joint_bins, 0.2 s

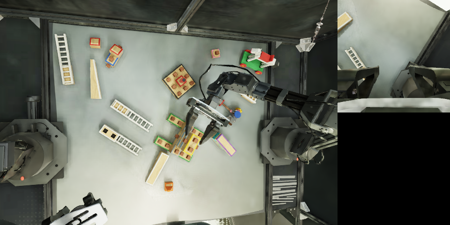R joints -36 35 18 85 94 39, 45 -31 132, -87 50 1, 50 87 -1, 49. L joints -33 -30 35 0 85 33, -100 300 195, -4 -1 -100, -46 89 1, 53. Camera 144 198 711, -3 -24 -97, 1 -97 24

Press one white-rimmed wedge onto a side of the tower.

127 128 128 127 129 128 235 133 129 128 130 127 133 251
